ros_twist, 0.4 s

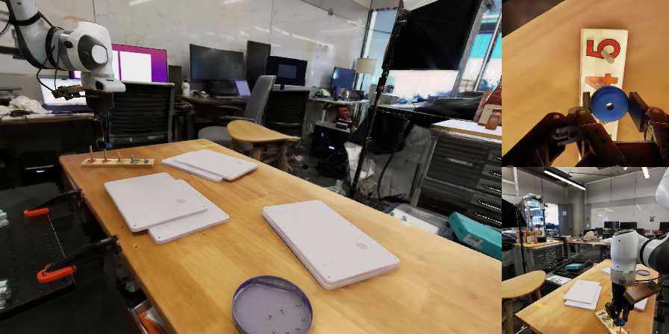R 354 375 74, -2 0 -100, 50 87 -1, 38. Camera 107 -541 333, 67 66 -34, 72 -69 8

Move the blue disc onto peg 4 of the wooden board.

twist: {linear: {x: -0.001, y: -0.001, z: -0.007}, angular: {x: 0.00, y: 0.00, z: 0.01}}
gripper: {position: 0.000}
